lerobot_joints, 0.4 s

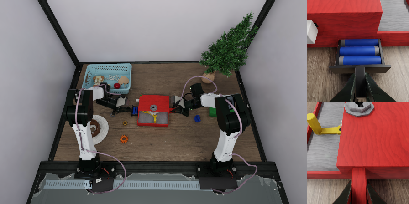R joints 12 109 57 -18 -51 -66, 328 -102 45, 4 81 -59, 100 -5 -1, 14. L joints -2 121 70 -42 54 93, 344 161 29, -5 -80 -60, -100 6 0, 10. Camera -168 -8 952, 52 2 -85, 0 -100 -2
{"right_j1.pos": 11.6, "right_j2.pos": 109.1, "right_j3.pos": 56.8, "right_j4.pos": -18.3, "right_j5.pos": -51.4, "right_j6.pos": -66.3, "right_grip.pos": 15, "left_j1.pos": -1.9, "left_j2.pos": 120.9, "left_j3.pos": 70.5, "left_j4.pos": -42.4, "left_j5.pos": 53.9, "left_j6.pos": 93.3, "left_grip.pos": 11}

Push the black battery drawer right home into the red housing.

{"right_j1.pos": 11.6, "right_j2.pos": 109.1, "right_j3.pos": 56.8, "right_j4.pos": -18.3, "right_j5.pos": -51.4, "right_j6.pos": -66.3, "right_grip.pos": 0, "left_j1.pos": -1.5, "left_j2.pos": 122.5, "left_j3.pos": 70.5, "left_j4.pos": -42.1, "left_j5.pos": 57.4, "left_j6.pos": 94.6, "left_grip.pos": 6}
